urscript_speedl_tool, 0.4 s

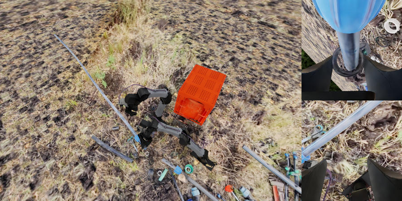R -167 1020 631, -58 81 -4, -9 -1 100, 68. L -55 1184 392, -47 72 -51, 61 68 40, 48. Camera 1324, 0 81 59, 100 0 0

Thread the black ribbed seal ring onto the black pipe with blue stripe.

speedl(in_tool([0.000, 0.000, 0.000, 0.00, 0.00, 0.00]), a=5) # right
rq_move(55) # right
speedl(in_tool([0.028, 0.000, -0.003, 0.01, -0.01, 0.00]), a=5) # left
rq_move(240) # left
